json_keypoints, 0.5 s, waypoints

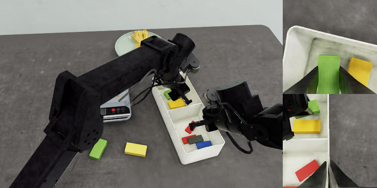R 301 -196 60, 67 12 -74, 18 -98 0, 5. L 425 -127 34, 30 -28 -91, -90 -41 -17, 27. Camera -73 29 609, 65 -6 -76, -10 -100 0
{"right": {"points": [221.2, -210.9, 148.0, 298.8, -184.1, 59.7, 303.2, -208.4, 59.6]}, "left": {"points": [388.7, -92.8, 143.6, 403.8, -136.5, 30.3, 446.3, -117.3, 38.4]}}

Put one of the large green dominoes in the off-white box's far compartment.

{"right": {"points": [221.2, -211.1, 148.4, 299.2, -186.5, 60.0, 302.8, -206.2, 60.0]}, "left": {"points": [389.8, -95.0, 138.6, 417.5, -133.4, 27.9, 435.5, -125.4, 31.4]}}
